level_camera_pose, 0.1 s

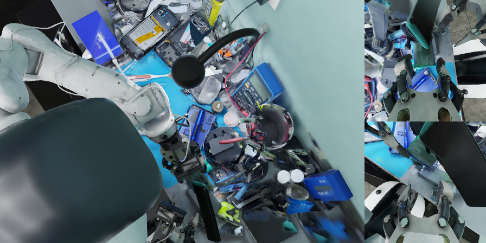R 8 1239 -46, 42 57 71, 90 -13 -42, 65. L 26 1214 55, 47 61 -64, -86 16 -48, 57. Camera 1269, 0 99 16, 100 0 0
R502810238542557571590487458065 L507803264547561436414516452057

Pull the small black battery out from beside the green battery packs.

R505811245547552571587485454066 L504801270548567443415520451044
